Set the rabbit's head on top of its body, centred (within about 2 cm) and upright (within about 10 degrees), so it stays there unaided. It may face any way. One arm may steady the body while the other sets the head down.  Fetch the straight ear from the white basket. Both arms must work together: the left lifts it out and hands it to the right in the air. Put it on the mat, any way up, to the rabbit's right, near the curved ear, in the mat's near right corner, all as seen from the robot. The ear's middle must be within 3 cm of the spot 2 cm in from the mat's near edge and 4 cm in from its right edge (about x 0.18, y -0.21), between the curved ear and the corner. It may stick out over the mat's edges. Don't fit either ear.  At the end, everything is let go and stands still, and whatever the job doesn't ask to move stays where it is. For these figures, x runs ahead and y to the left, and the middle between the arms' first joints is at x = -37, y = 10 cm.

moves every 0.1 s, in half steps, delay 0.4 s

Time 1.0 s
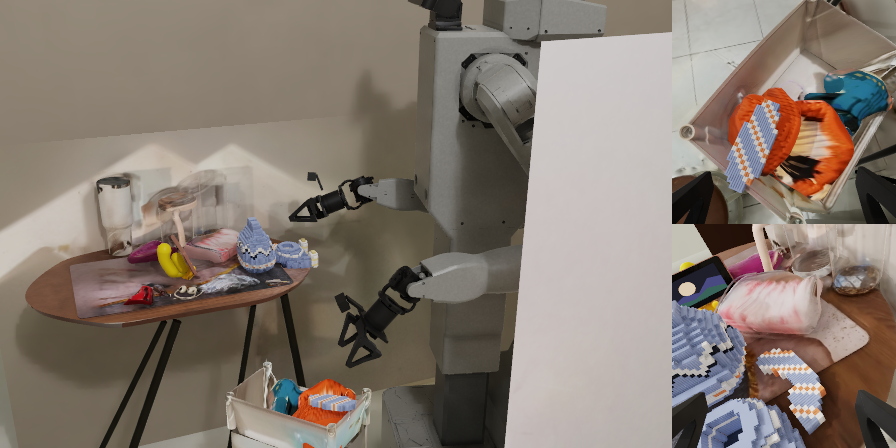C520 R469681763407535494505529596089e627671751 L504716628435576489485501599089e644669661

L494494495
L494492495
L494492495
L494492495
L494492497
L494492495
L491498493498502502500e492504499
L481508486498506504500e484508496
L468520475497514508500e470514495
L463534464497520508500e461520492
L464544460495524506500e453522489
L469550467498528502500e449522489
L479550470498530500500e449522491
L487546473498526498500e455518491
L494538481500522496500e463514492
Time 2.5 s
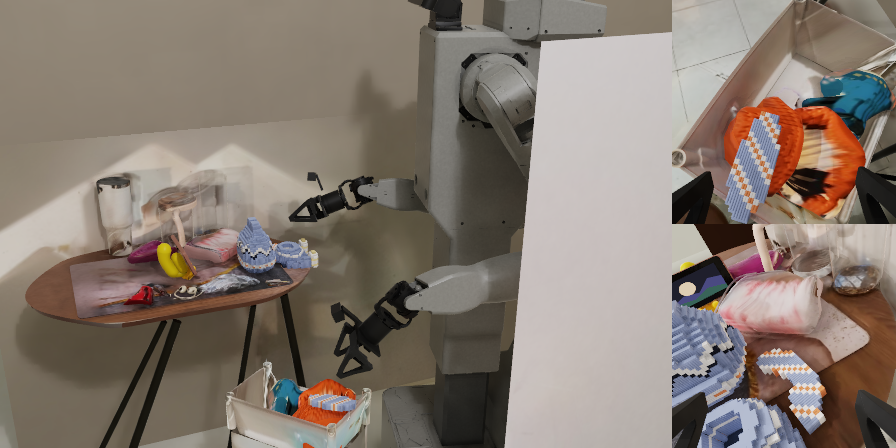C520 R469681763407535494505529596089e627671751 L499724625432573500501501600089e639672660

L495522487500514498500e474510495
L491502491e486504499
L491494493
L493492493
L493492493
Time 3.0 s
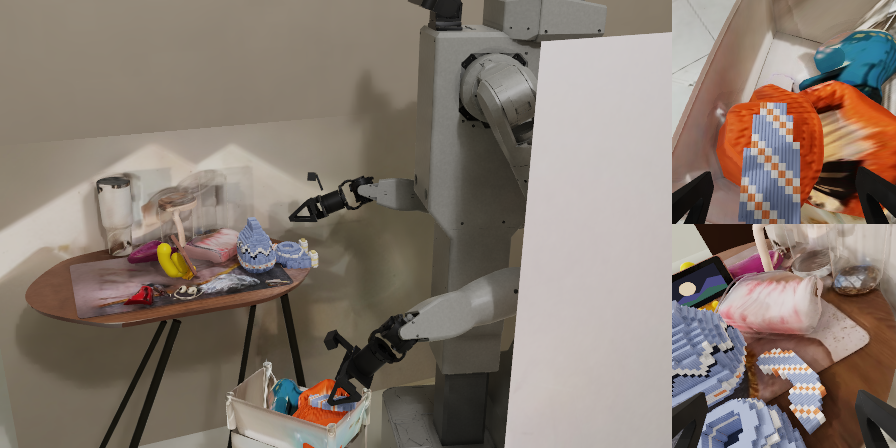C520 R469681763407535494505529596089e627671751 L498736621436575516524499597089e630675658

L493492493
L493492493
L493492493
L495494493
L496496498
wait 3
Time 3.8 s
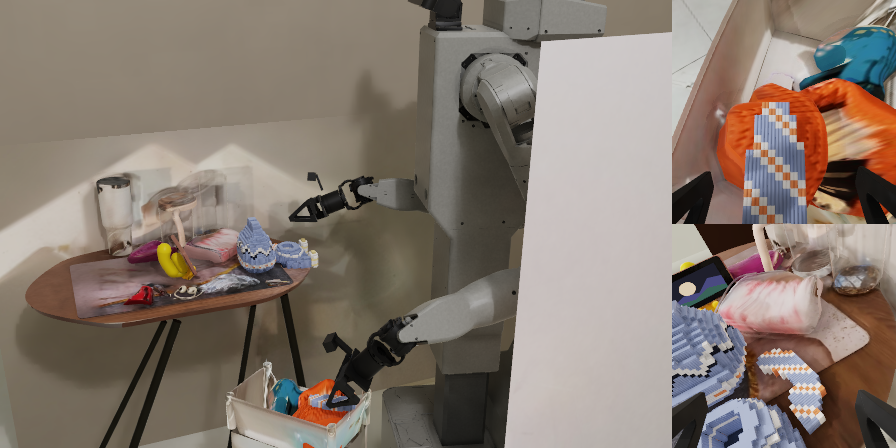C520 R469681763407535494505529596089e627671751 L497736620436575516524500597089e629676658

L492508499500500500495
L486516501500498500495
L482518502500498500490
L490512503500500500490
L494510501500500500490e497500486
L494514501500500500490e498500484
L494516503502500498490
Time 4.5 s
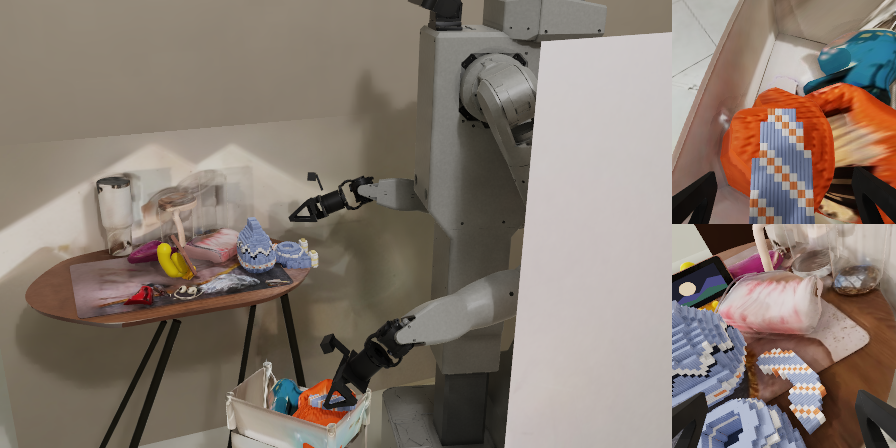C520 R469681763407535494505529596089e627671751 L495737619435575515523501597081e627676657

L492514499500500498494
L488512499
L492508497
L498504498500500500495
L500502500500500500495
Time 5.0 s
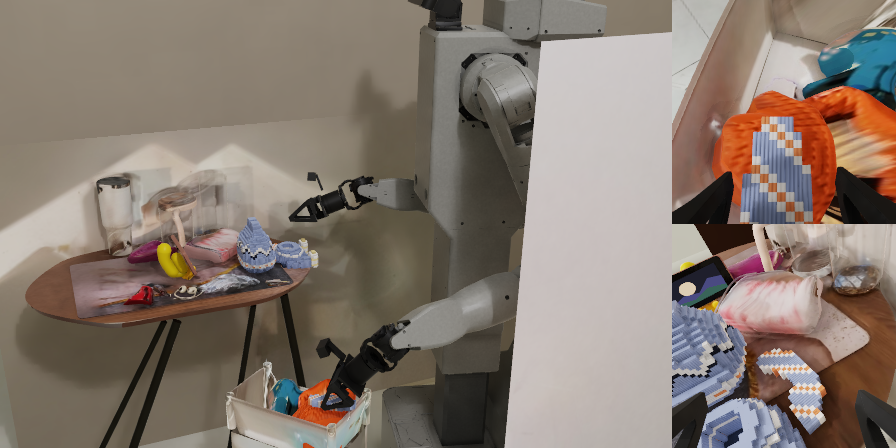C520 R469681763407535494505529596089e627671751 L493740620436575515523500597063e625677656

L502502500500500500490
L502502500500500500490
L502502500500500500490
L502504500500500500490
L502504500500500500490
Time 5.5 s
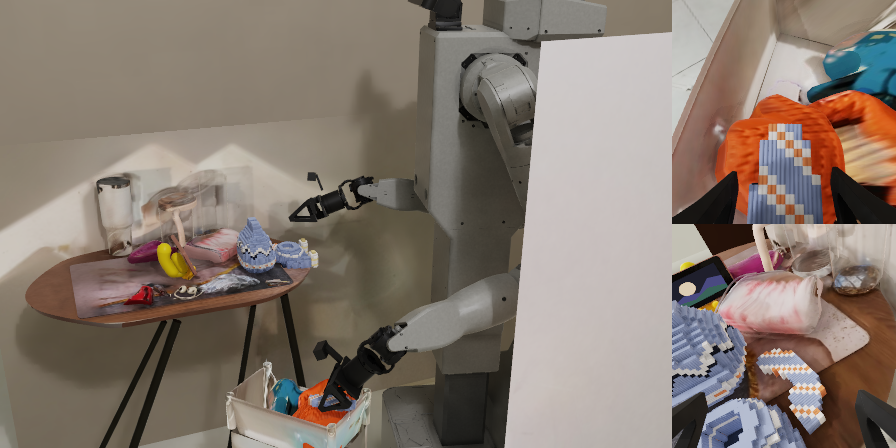C520 R469681763407535494505529596089e627671751 L492741620435575515523500597054e624677656

L502504500500500498490
L502504500500500498490
L502502500500500500495
L502502500500500500495
L504504500500500498495
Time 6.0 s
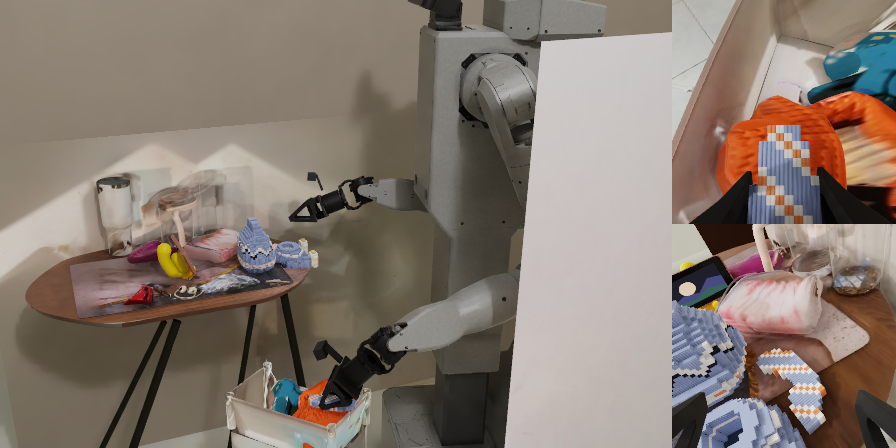C520 R469681763407535494505529596089e627671751 L492741620435575515523501597040e624677656

L502504500500500498505
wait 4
L502462500
L502422500
L498434500
L500476498
L508506499
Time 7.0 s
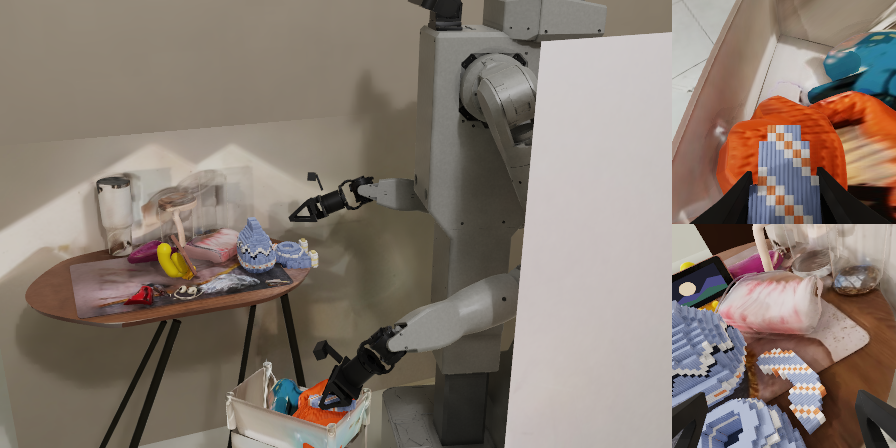C520 R469681763407535494505529596089e627671751 L492740619436575515522500597040e624677656

L506504501
hold
hold
hold
L498498502502498502500e500500504
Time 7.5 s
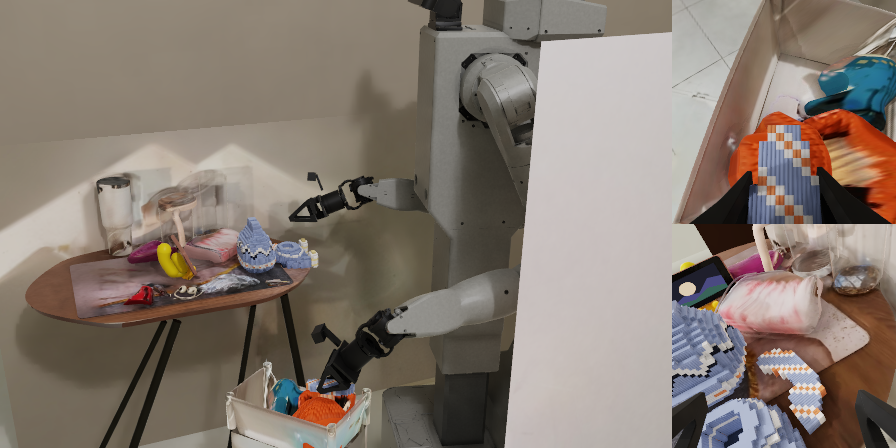C520 R469681763407535494505529596089e627671751 L491731620435575515524501597040e625677655

L495494508504498502500e502500504
L489486513508496505500e502500502
L482476518509496509500e502500500
L478468522513494511500e502500500
L475462530517492514500e502500502
L473458533519492514500e502500502
L472452537523492514500e502500500
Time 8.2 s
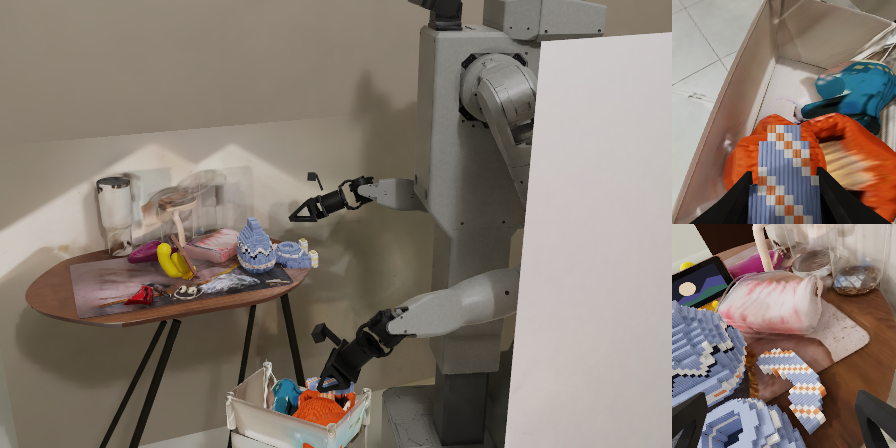C520 R469681763407535494505529596089e627671751 L490729621433572516521497598040e626677655

L470446539527490515500e502500500
L470442541529488513500e502500500
L474442544529488513500e504498500
L475438546531490513500e504498500
L479436546535492512500e504498500
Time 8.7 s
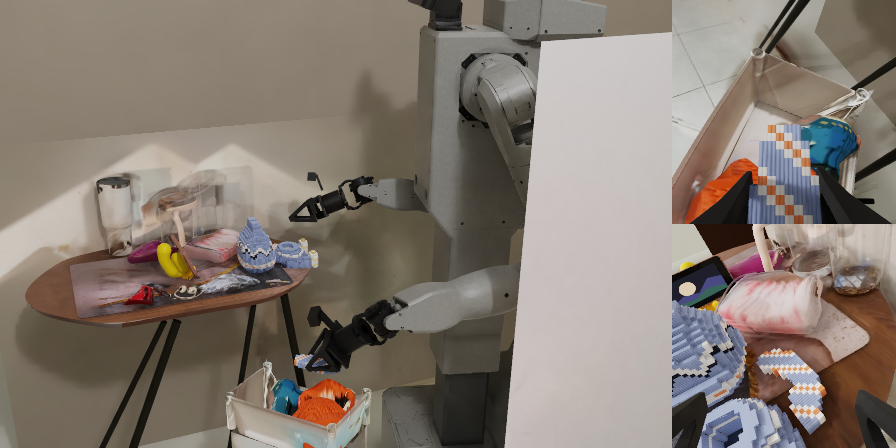C520 R469681763407535494505529596089e627671751 L482717630423559524514480597040e626676655

L482436544537490510500e502500500
L481436548537492508500e502500500
L487438551540494504500e504498498
L491436549540496502500e504498498
L493436550540496502500e504498498
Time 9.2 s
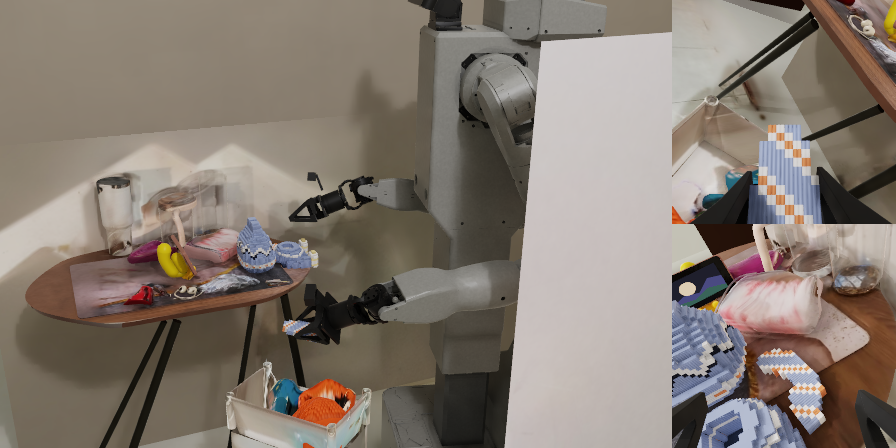C520 R469681763407535494505529596089e627671751 L476702642414541531508452587040e627676656

L497440552540498500500e504498500
L503442555540502498500e506498501
L505444553538504498500e504498500
L507444553538504498500e504498498
L509448551537506496500e504498498
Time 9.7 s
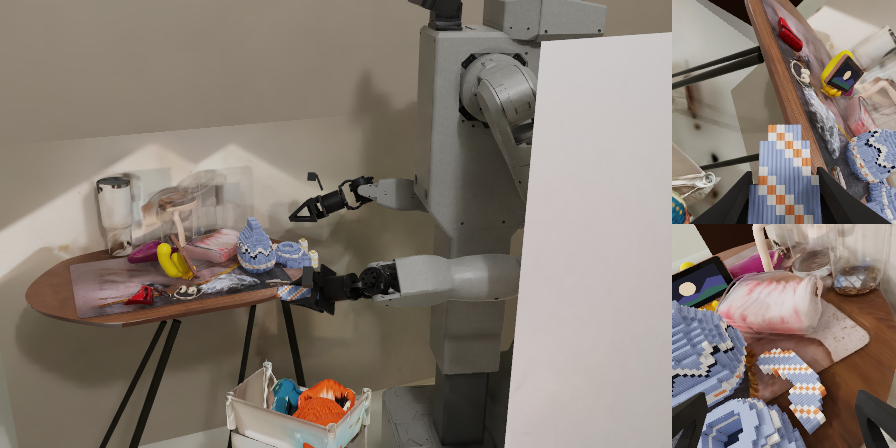C520 R469681763407535494505529596089e627671751 L473686656412526540505423563040e628676656

L511450549535508493500e504498500
L513452548531510495500e502500500
L516452546529510495500e504498500
L516456542527510495500e504498498
L514460538524510496500e502498498
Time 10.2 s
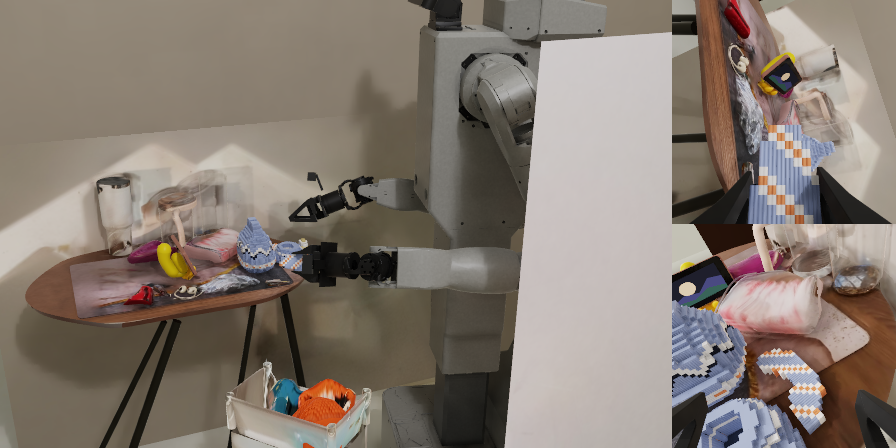C520 R469681763407535494505529596089e627671751 L475672669415514550503405532040e629676656

L515468534520510496500e502500498
L513472527517508496500e502500500
L512476521512506497500e502500498
L508482517508506499500e502500498
L505490509506504499500e500500498
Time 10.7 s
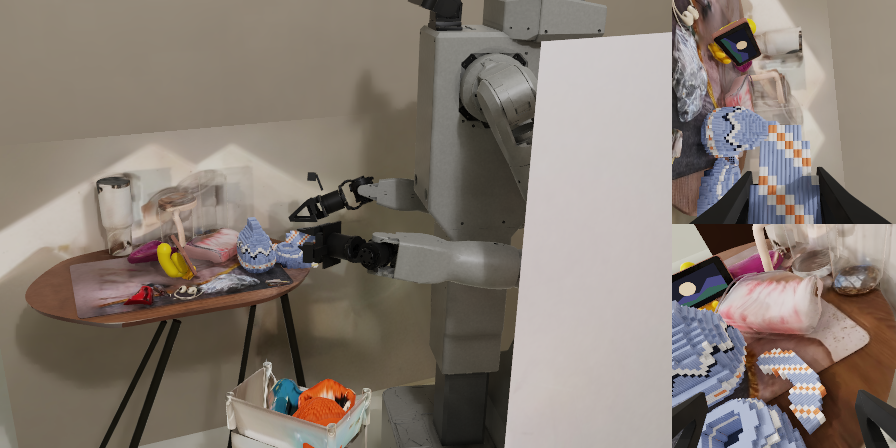C520 R469681763407535494505529596089e627671751 L478662679420505560500400508040e629676657

L504496504e500500498
hold
hold
hold
hold
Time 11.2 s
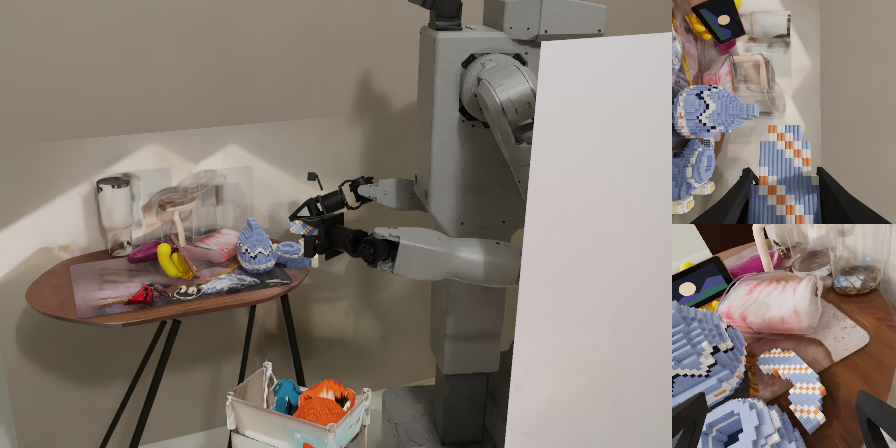C520 R469681763407535494505529596089e627671752 L480658683422501563499400500040e629675657

R500498496498500500500e500500502
R498492482494496503500e501500508
R496484461485492505500e501502514
R495476447479490506500e500504524
R497470431473486507500e499504532
R500464420467484507500e500504538
R507462412463482504500e500504542
R513460405459480504500e499504546
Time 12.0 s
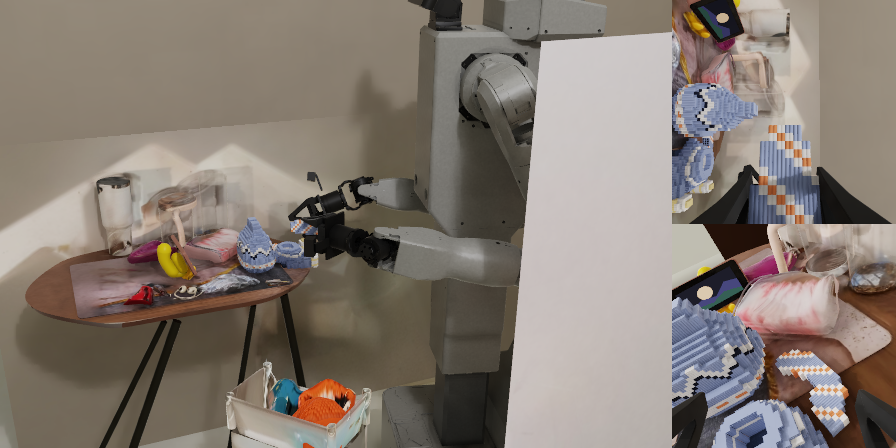C520 R468679756406532486500539592089e627671754 L480658683423501563499400501040e630675656

R522460404458478502500e499502550
R530464402456476496500e499502552
R538466405457476492500e497500554
R543466408455478489500e497500554
R549472414457478488500e497498554
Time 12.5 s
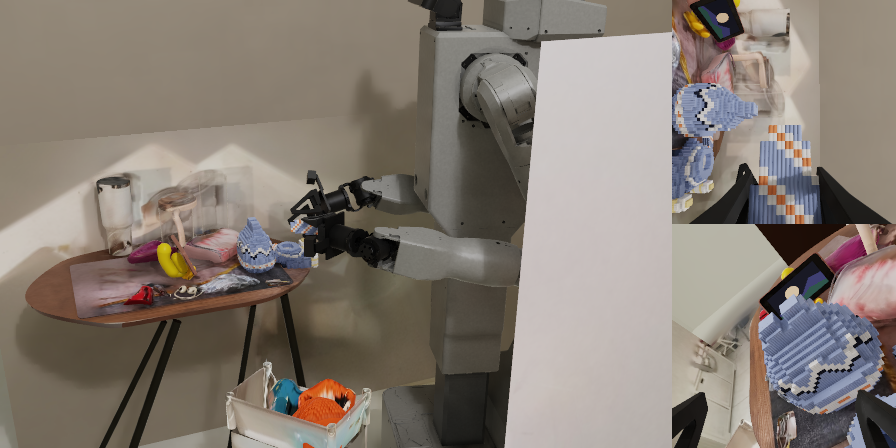C520 R471669731410518461484569570089e628672763 L480658683423501563499400501040e630675656

R552478421459478484500e495498554
R553482431464478480500e495496552
R552486439468480481500e493496548
R549488449472482481500e496496542
R544494458476484482500e496496536
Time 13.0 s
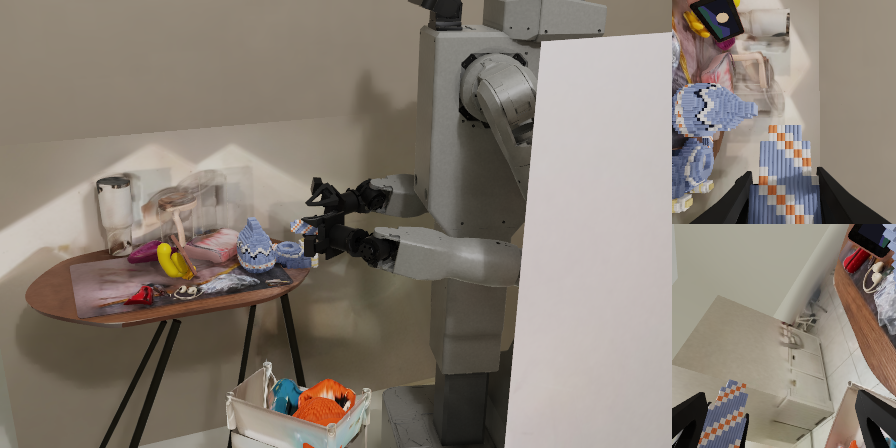C520 R483661706421506438483593531089e628671775 L480658683423501563499400501040e630675656

R537494468481488484500e495496530
R526496476487492489500e496498524
R515498487493494493500e496498516
R504500498e497500508
hold
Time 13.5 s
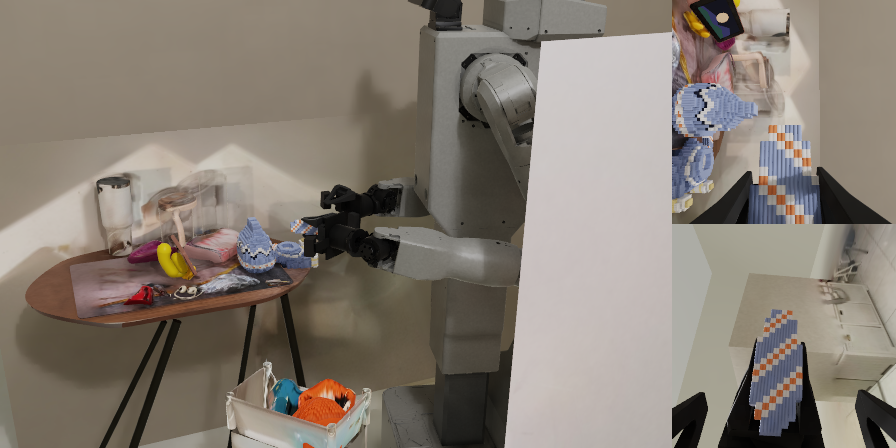C520 R495658693432501426497600504089e627670784 L480658683423501563499400501040e630675656

hold
hold
hold
hold
hold
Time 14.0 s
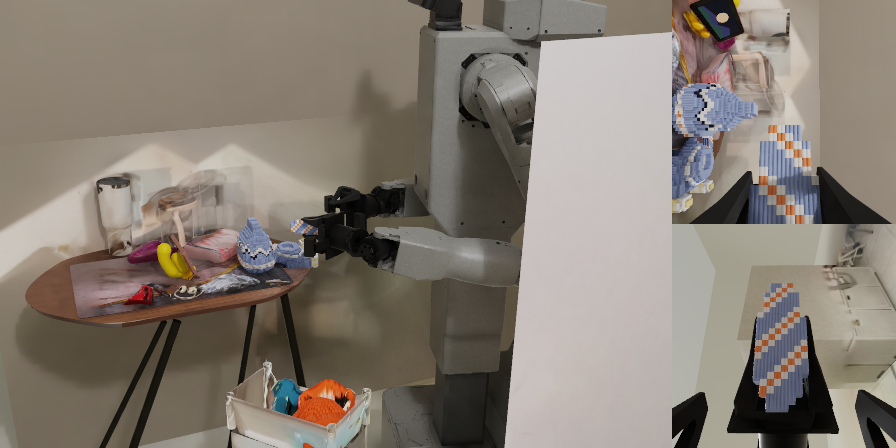C520 R497658691434501425500600501089e626670787 L480658683423501563499400501040e630675656

R500498500500500500495e488500519 Le498500498
R491498489500500500495
R489498489502500502490e470508517 Le500500500
R493496493500500502490e469506527 Le500500502
R491500489500500500490
R485504486502500500490
R487502489500500500490e475508506 Le500500500
R489498489498500500492
R495500493e476504518 Le500500500
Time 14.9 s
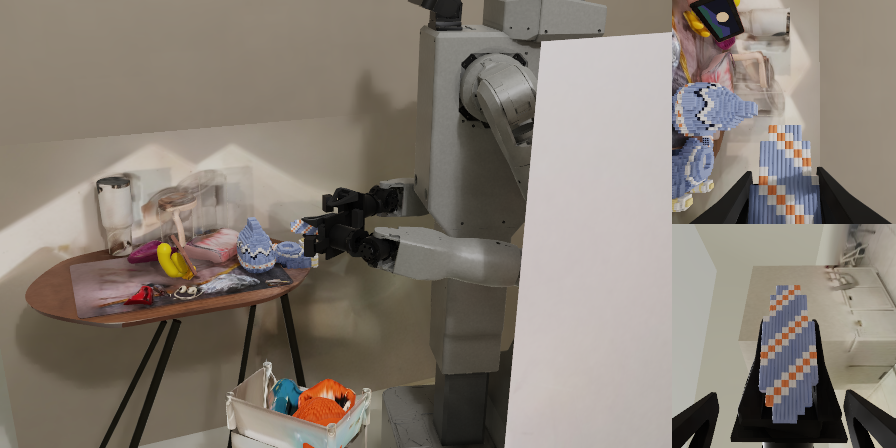C520 R496657689435501424500600501072e621672791 L480658683423501563499400501040e630675656

R493502493
R491502491
R493502493e479504510 Le500500500
R493502491
R493500489
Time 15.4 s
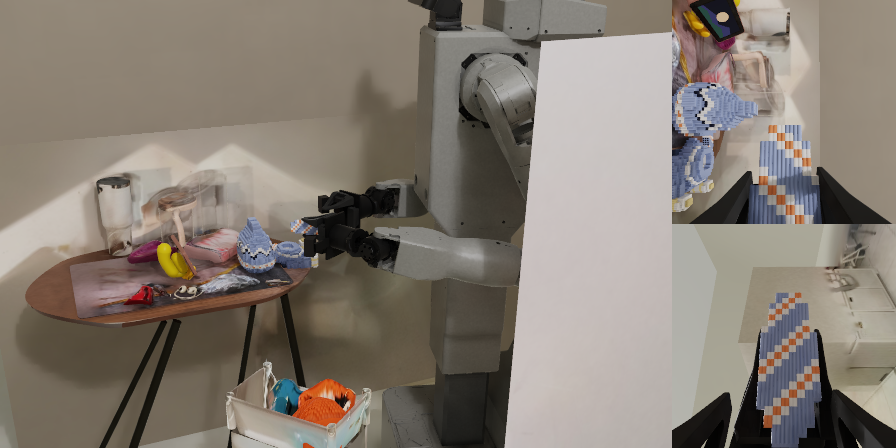C520 R493657687434500425500600501060e615673792 L480658683423501563499400501040e630675656

R492502495e481502510 Le500500500
R493502493
R497502494
R498502498502500500495
R500502498500500500495
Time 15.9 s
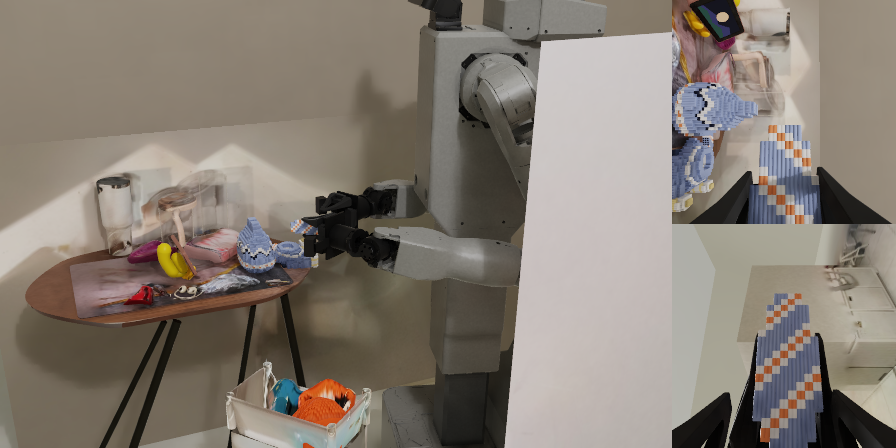C520 R491657685434500425500600500060e611674794 L480658683423501563499400501040e630675656

R500500498500500500490
R500500498500500500490
R500500498500500500490
R498500500500500500490
R500498498500500500490
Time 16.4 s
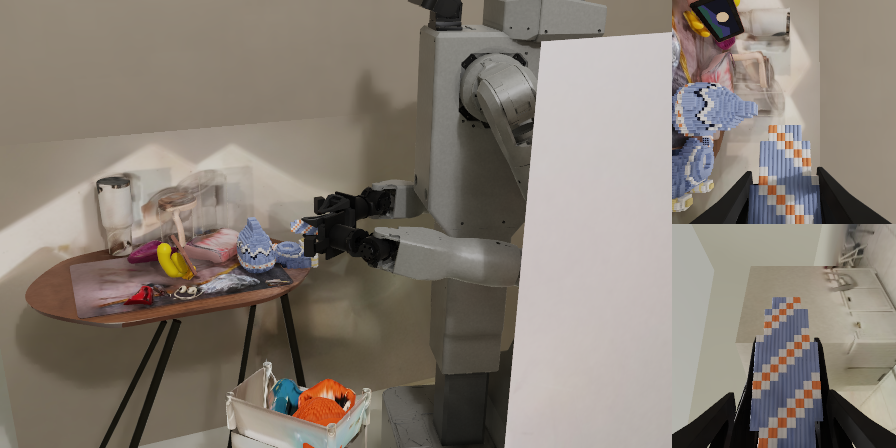C520 R491657685434501425500600501051e609674795 L480658683423501563499400501040e630675656

R500498498500500502490
R500498498498500502495
R500498498498500500495
R500496498500500502495
R500496498500500502505
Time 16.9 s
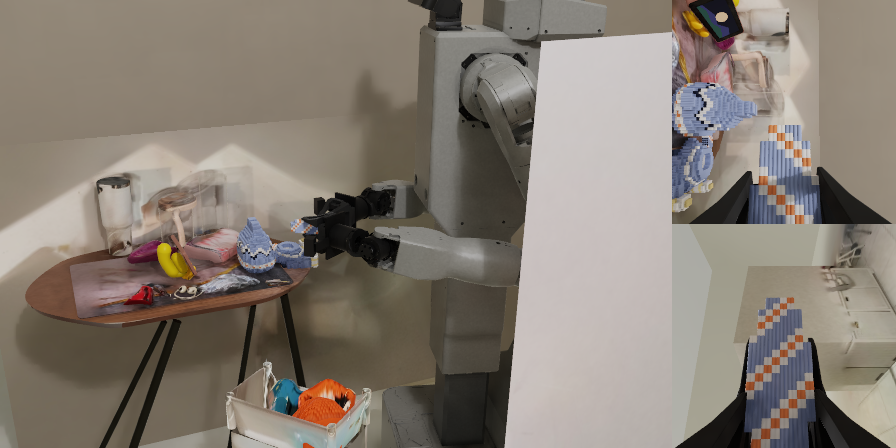C520 R491658685434502425501600502039e609674795 L480658683423501563499400501040e630675656

hold
hold
L500500500500500500524
L500500500498500500524
L500500500498500500515
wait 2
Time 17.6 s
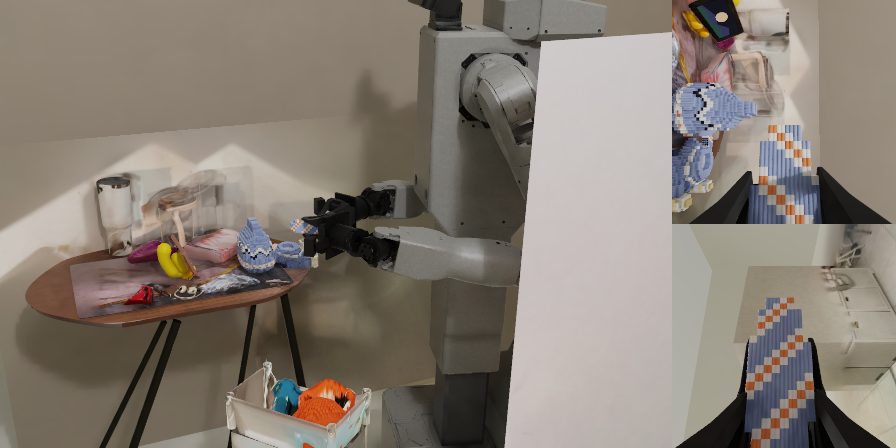C520 R491658685434502425501600502039e609674795 L480658683423501563499400501048e630675656

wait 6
R495502532516502504500
R490502561529504507500
R493498550523502506500
R493502548523502506500
R493510554532502505500
R494504542522502504500
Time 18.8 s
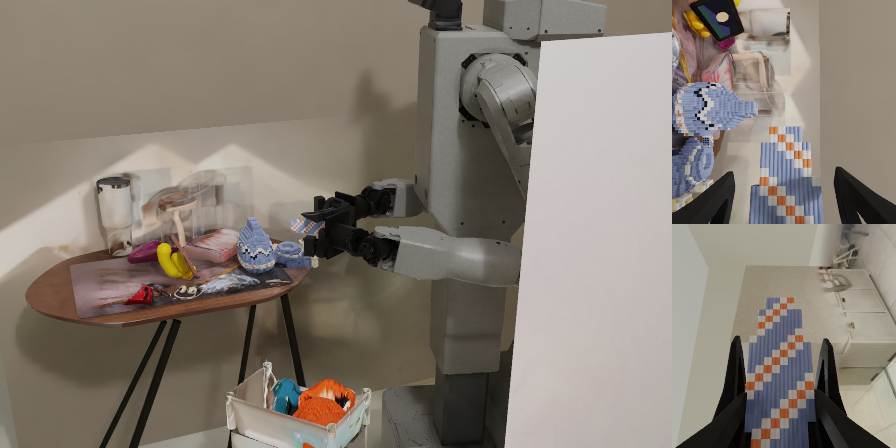C520 R490658689433508426499599511039e608673798 L480658683423501564499400501062e630675656

R487504549523502506500
R489510555531502507500
R494506542524502504500
R487506551523504506500
R486510557531502507500
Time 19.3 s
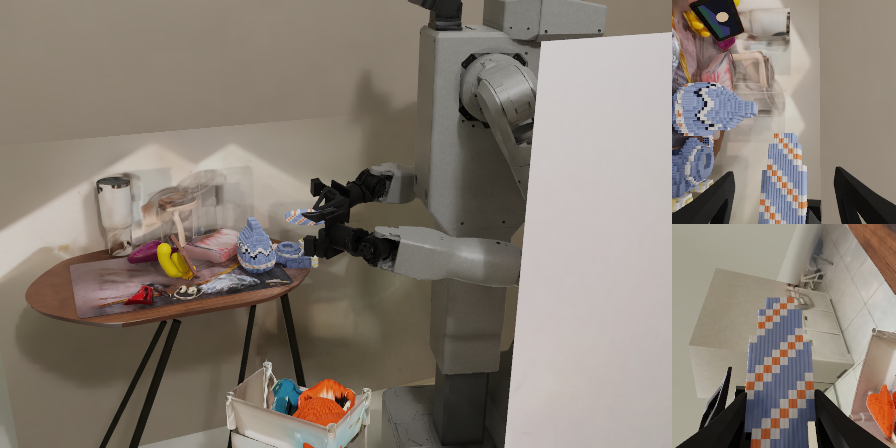C520 R486659701430518431495595531039e605669810 L480658683423501564499400501062e630675656

R492506541524500504500
R487506549526502505500
R489510555532502505500
R492506541521502506500
R487506549523504506500
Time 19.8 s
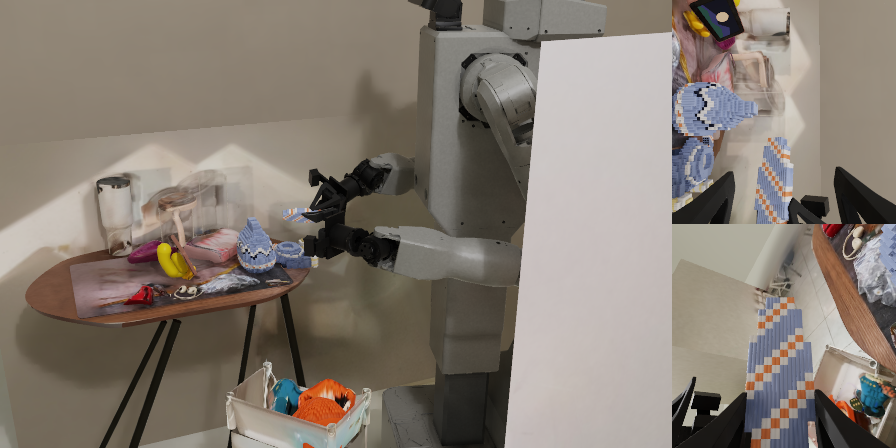C520 R483661715428531439491584553039e602665819 L480658683423501564499400501062e630675656

R486510559532504505500
R490506543524502504500
R487504549525502507500
R486510559531502507500
R492508543524502504500
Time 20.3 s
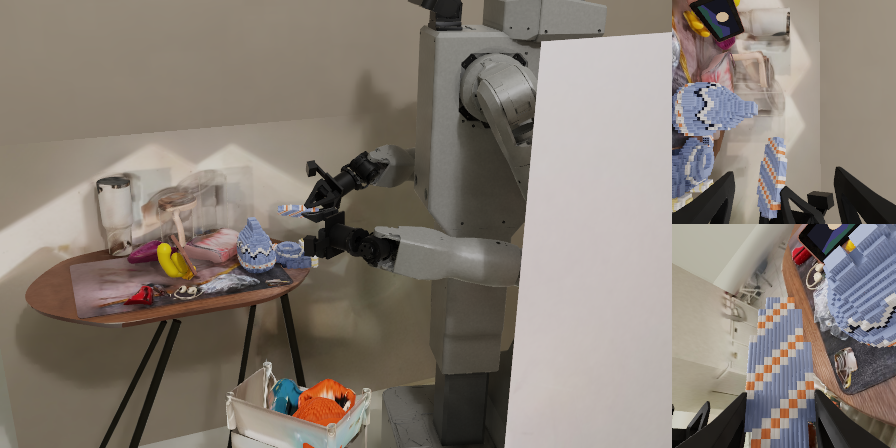C520 R480663726425541448489570571039e598660828 L480658683423501564499400501062e630675656

R487506549526502505500e495478526
R486510559532502505500
R492508543522502504500
R489508549523504506500
R486510561531504507500
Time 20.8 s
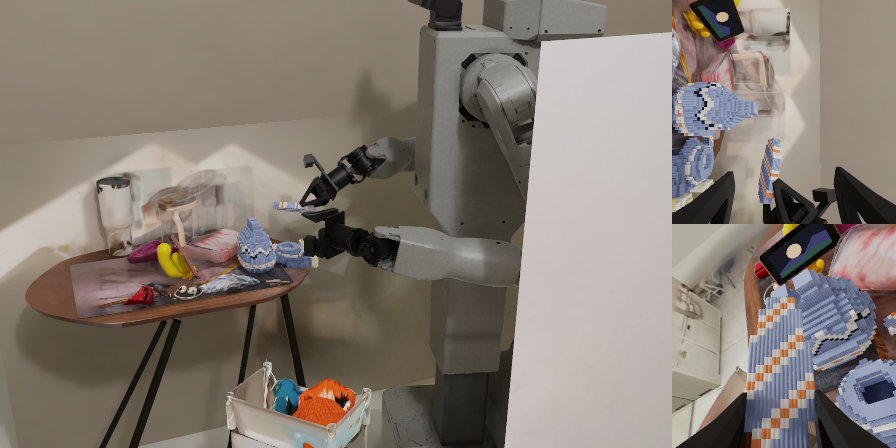C520 R476664738421546459487553584039e595653837 L480658683423501564499400501062e630675656

R491510545524502502500
R487510549526502505500
R482514559533504507500e499484514
R477522566540506506500e497488510
R475530566538506506500
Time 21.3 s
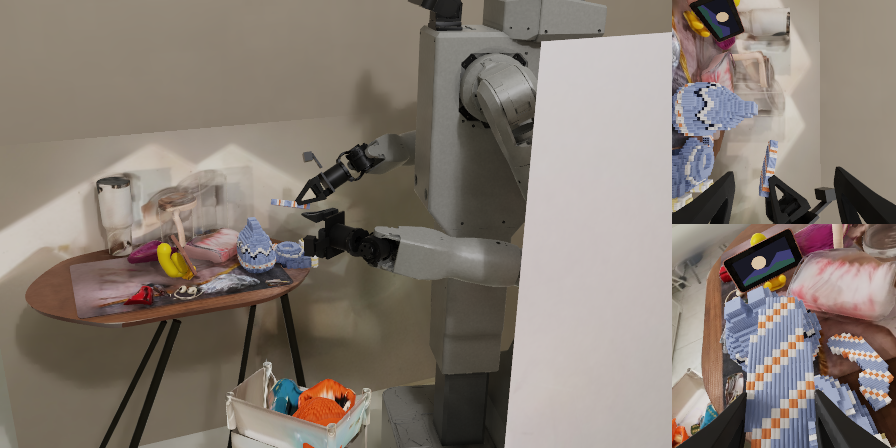C520 R473666751418550473488531594039e594648843 L480658683423501564499400501062e630675656

R470534557526502501500
R464540557517500496500e491490509
R465534551511500495500e496498502
R468540543507500493500
R466550535503498490500
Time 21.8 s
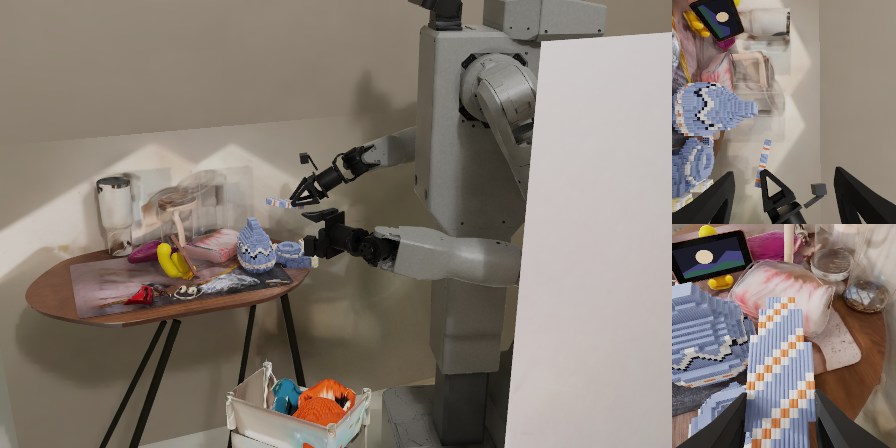C520 R468672765415552489489504599039e592645846 L480658683423501564499400501062e630675656

R460552534503496490500
R471532529505500494500
R469532525503500494500
R468544521501498490500
R461552528501498490500
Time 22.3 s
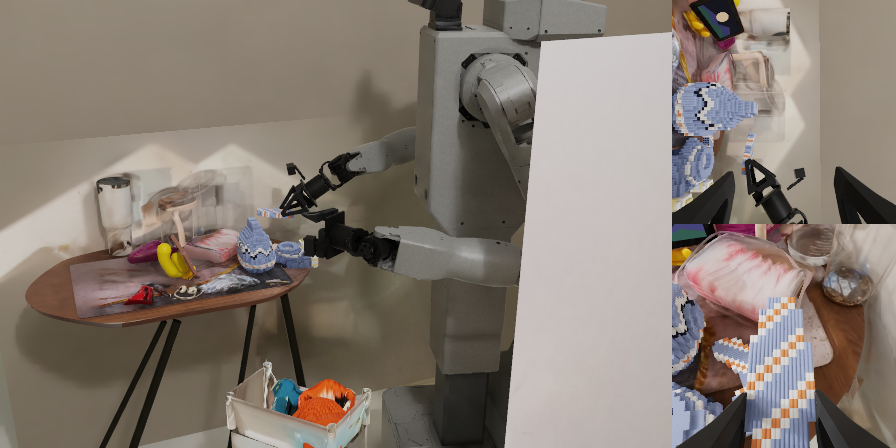C520 R459683775419558490487500599039e589644847 L480658683423501564499400501062e630675656

R469532527503500494500
R477526510
R482528498
R484532498
R486526503
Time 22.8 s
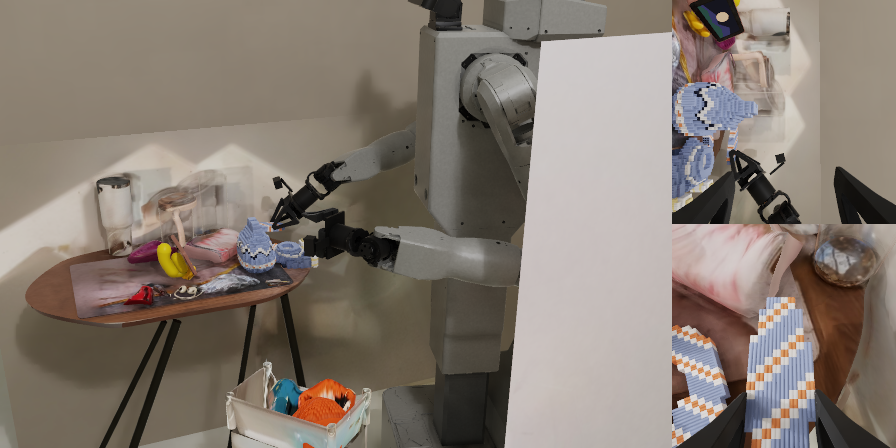C520 R452694781424564490485498599039e584645846 L480658683423501564499400501062e630675656

R488516503
R488510501
R490512501
R492512501500500498500
R492514499
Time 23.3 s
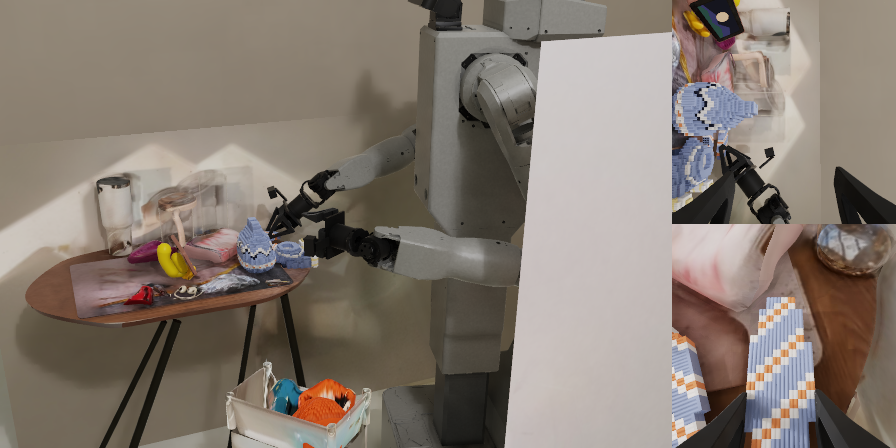C520 R450701780424565489485499599039e581647844 L480658683423501564499400501062e630675656

R492512499
R494506501
hold
hold
hold
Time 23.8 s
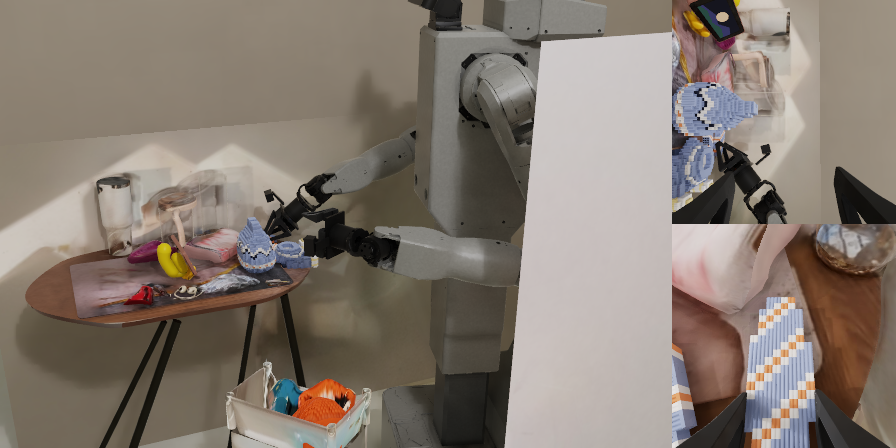C520 R447704780425565489485499599039e580649843 L480658683423501564499400501062e630675656

hold
R500502502500502500514
R500502500500502500514
R500502498500500500509
hold
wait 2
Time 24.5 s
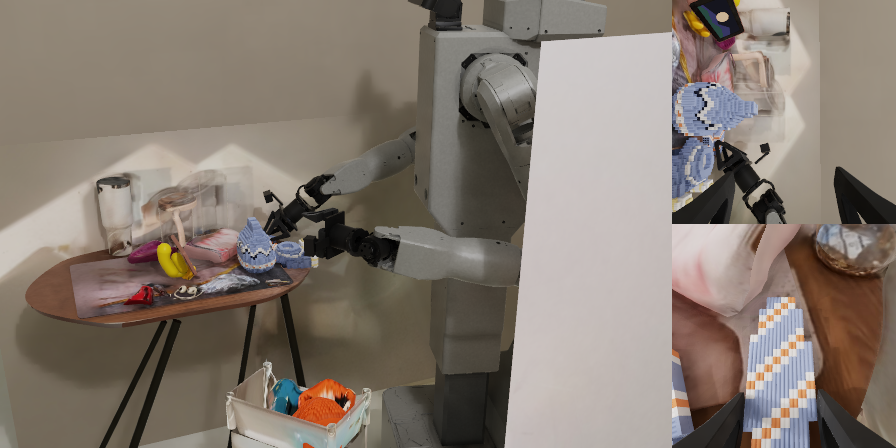C520 R447704780424565489485500599051e580648843 L480658683423501564499400501062e630675656

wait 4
R508456503500496504500
R516414506499494508500
R525392494499490512500
R532402485499490512500
R544420460497490508538
R550428447497490506538
R544436426495490508524
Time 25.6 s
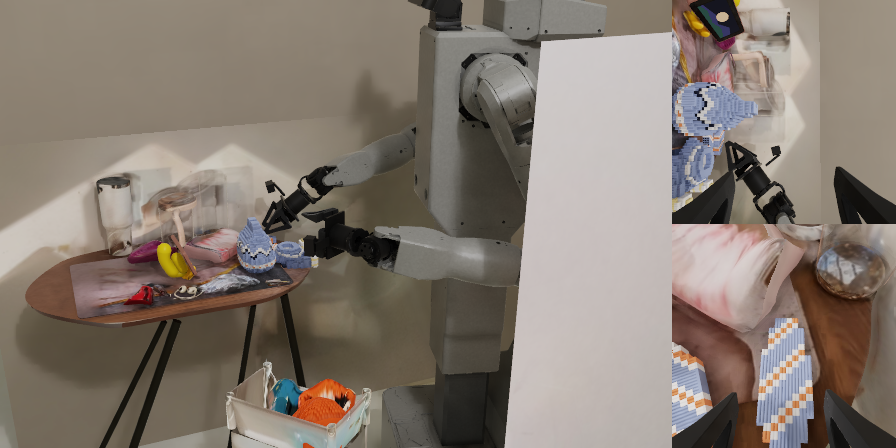C520 R448689781421559486482499598052e581645846 L480658683423501564499400501062e630675656

R536444417495490510505
R522464418497492510500
R512476423497492508500
R505478428495494508500
R503480432497496508500
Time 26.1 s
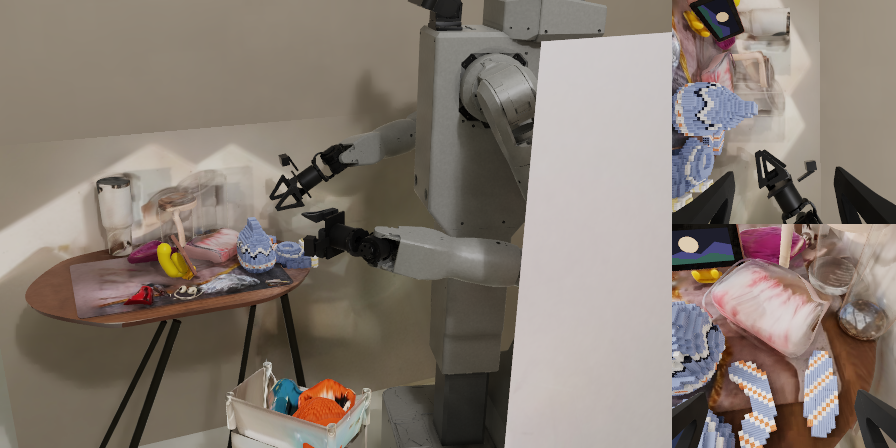C520 R458671766418553478473499596089e583640850 L480658683423501564499400501062e630675656

R503480428497494508500
R503482426495494508500
R492488439495496508500
R485496450497498506500
R484500460498498504500
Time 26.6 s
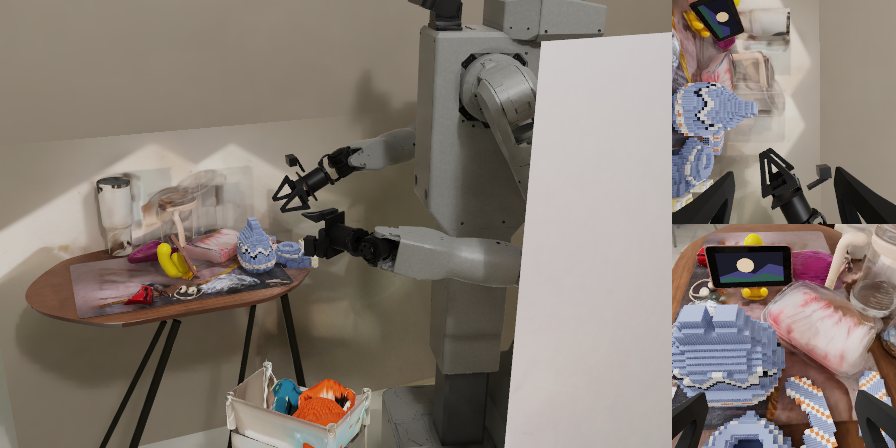C520 R460667748416547472468498595089e580649843 L480658683423501564499400501062e630675656

R487502471
R486504482
R483508490
R484510494
R487508493
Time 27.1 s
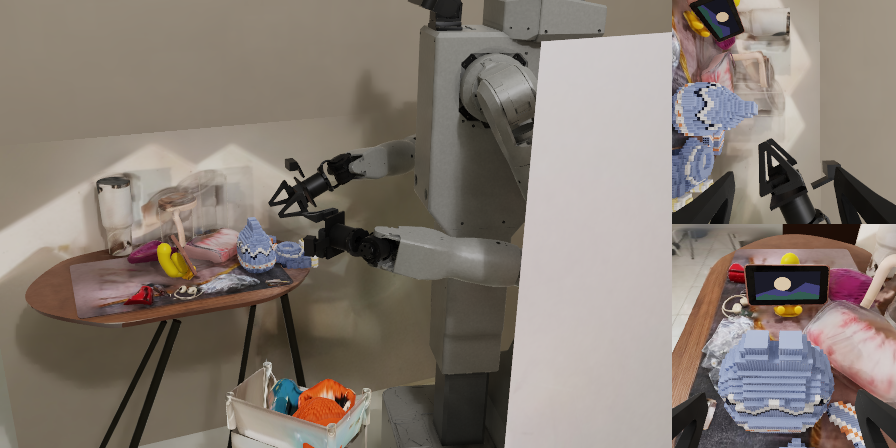C520 R459666736415543469465499594089e576656835 L480658683423501564499400501062e630675656

R489508493
R489508493
R488508495
R492504495
R496502498
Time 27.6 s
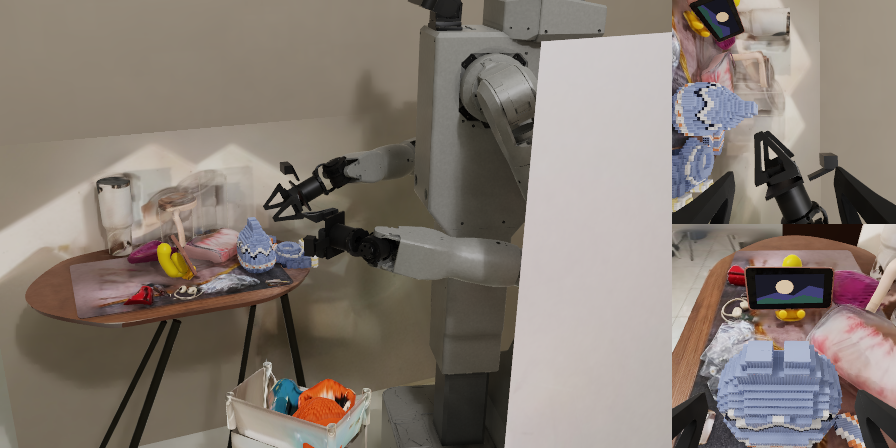C520 R455668734415543469465499594089e573658832 L480658683423501564499400501062e630675656

hold
hold
hold
R485510490
R471518485
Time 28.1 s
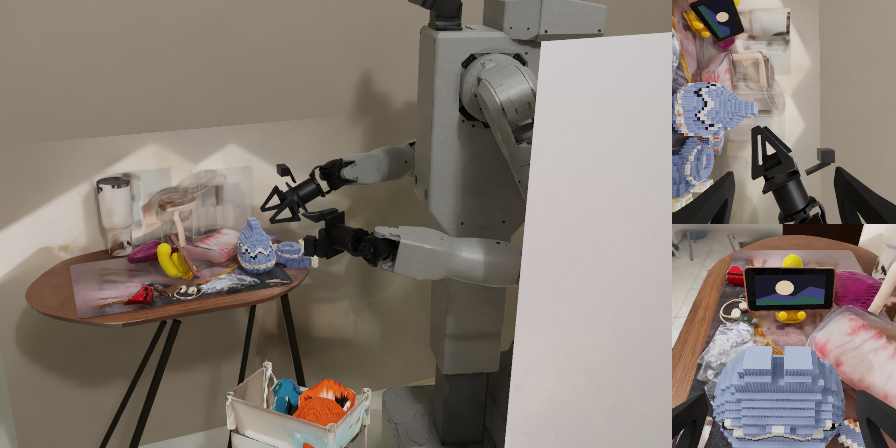C520 R453669734415543469466499594089e572660830 L480658683423501564499400501062e630675656

R467516485
R479506492
R485504492
R485508490
R485508490
R484506494
R486504495500502500500
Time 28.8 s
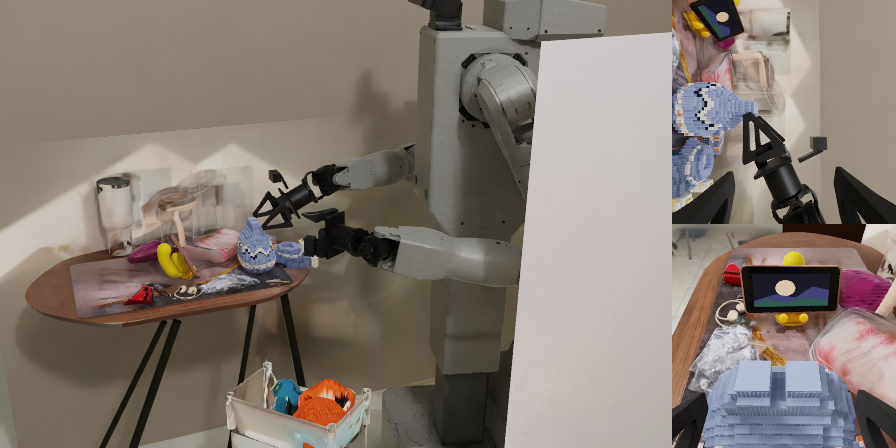C520 R448673731415543469466499594089e568662826 L480658683423501564499400501062e630675656

R489506493
R489506491
R490504495
R494502499500500502495
R498500500500500502495
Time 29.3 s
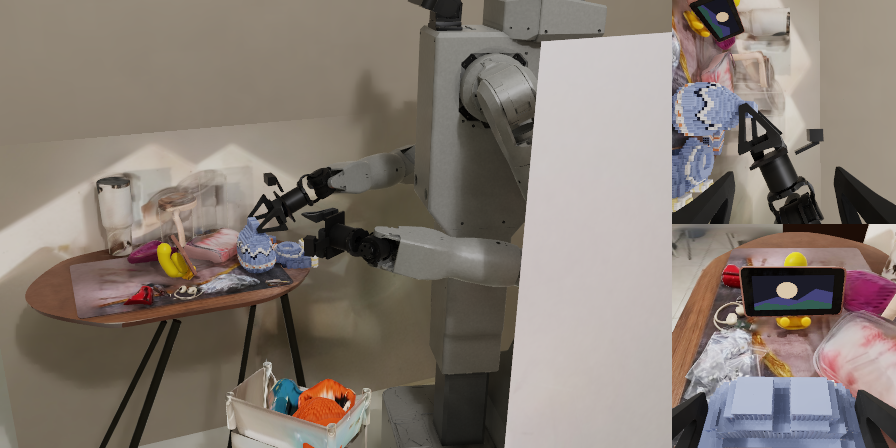C520 R445675729415543469466499594089e566663824 L480658683423501564499400501062e630675656

R500500500500500500490
R502500502500500500490
R500500502500500500490
R500502500500500498490
R502500500500500498490
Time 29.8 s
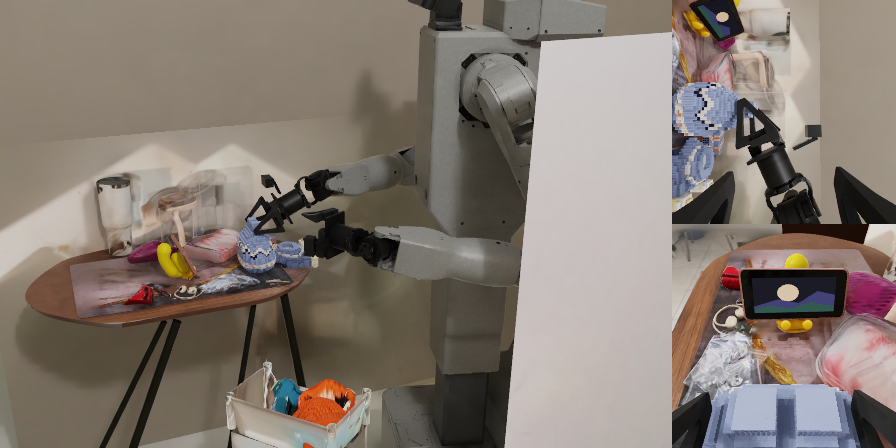C520 R443675729415543470466499594080e565664823 L480658683423501564499400501062e630675656

R502500502500500500490
R500500500500500500490
R500502502500500500490
R502500500500500500495
R502500502500500500495
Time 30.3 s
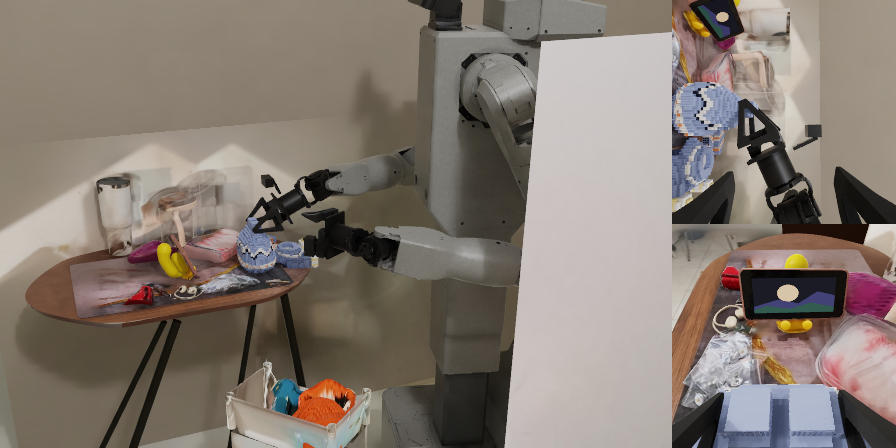C520 R443675729415543470466499594066e565664823 L480658683423501564499400501062e630675656

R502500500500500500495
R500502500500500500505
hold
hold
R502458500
